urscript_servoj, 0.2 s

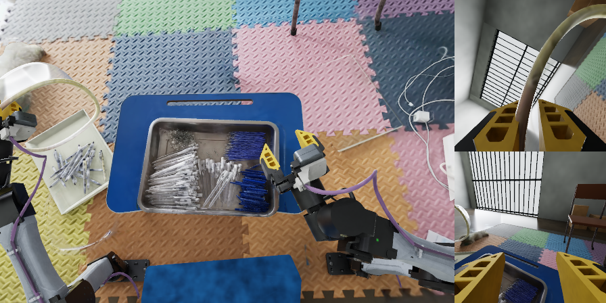R joints 72 77 99 -15 51 -10, 225 -113 325, 93 36 8, 36 -93 8, 59. L joints 24 71 90 -6 25 57, 359 484 325, 98 -3 21, 17 -46 -87, 12. Camera 4 -25 871, 36 4 -93, -3 -100 -5
servoj([1.2634, 1.3376, 1.7249, -0.2587, 0.8898, -0.1784]) # right
rq_move(93) # right
servoj([0.4193, 1.2325, 1.5630, -0.1043, 0.4376, 0.9998]) # left
rq_move(223) # left

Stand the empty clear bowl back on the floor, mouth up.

rq_move(90) # right
servoj([0.1715, 1.2359, 1.7720, -0.4954, 0.1894, 0.8051]) # left
rq_move(254) # left
